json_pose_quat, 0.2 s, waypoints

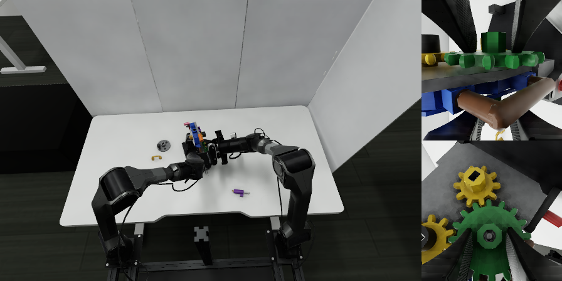R 368 -22 124, 21 84 -50, -77 -17 -61, 33. L 346 40 127, 69 10 -71, -70 -16 -70, 24. Camera -154 -43 970, 56 1 -83, -2 -100 -2
{"right": {"position": [0.368, -0.022, 0.124], "rotation": [0.481, -0.754, 0.427, 0.133], "gripper": 0.033}, "left": {"position": [0.346, 0.040, 0.127], "rotation": [0.279, -0.716, 0.587, -0.256], "gripper": 0.024}}

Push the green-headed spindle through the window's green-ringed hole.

{"right": {"rotation": [0.480, -0.754, 0.426, 0.135]}, "left": {"position": [0.329, 0.040, 0.148], "rotation": [0.278, -0.720, 0.582, -0.259]}}
